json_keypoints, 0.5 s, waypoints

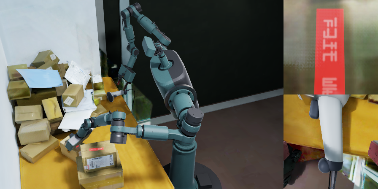R 409 -535 82, 42 18 -89, 39 -92 0, 86. L 739 59 73, 36 -35 -87, -70 -71 0, 74. Base. Head 0 72. Camera 542 1433 1350, -12 -82 -56, -99 14 0
{"right": {"points": [358.5, -556.5, 188.9, 388.7, -486.1, 82.4, 429.9, -583.8, 82.3]}, "left": {"points": [696.4, 101.4, 177.1, 706.0, 25.3, 73.4, 772.1, 92.7, 73.0]}, "base": [0.0, 0.0, 0.000], "head": [0.002, 1.258]}

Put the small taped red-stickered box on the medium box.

{"right": {"points": [358.2, -556.6, 189.1, 388.5, -486.4, 82.5, 429.5, -584.1, 82.4]}, "left": {"points": [695.6, 105.7, 204.0, 708.0, 31.8, 100.6, 769.0, 93.8, 100.3]}, "head": [0.001, 1.253]}
